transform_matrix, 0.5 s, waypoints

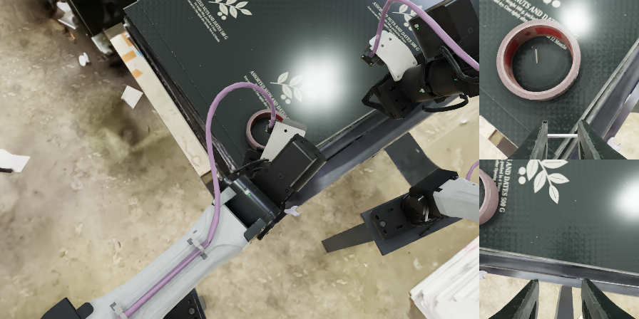R 218 -248 232, 40 20 -90, 32 -95 -7, 30. L 193 -36 175, 49 -37 -79, -67 -74 -6, 21. Camera 25 106 814, 29 -12 -95, -39 -92 0
right matrix: 0.862 0.318 0.395 0.218 0.259 -0.946 0.196 -0.248 0.436 -0.066 -0.897 0.232; gripper: 0.030
left matrix: 0.560 -0.667 0.492 0.193 -0.555 -0.743 -0.375 -0.036 0.615 -0.063 -0.786 0.175; gripper: 0.021

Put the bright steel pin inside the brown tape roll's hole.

right matrix: 0.759 0.524 0.387 0.186 0.379 -0.838 0.392 -0.185 0.530 -0.151 -0.835 0.200
left matrix: 0.465 -0.819 0.335 0.242 -0.688 -0.573 -0.445 -0.067 0.556 -0.024 -0.831 0.176; gripper: 0.017
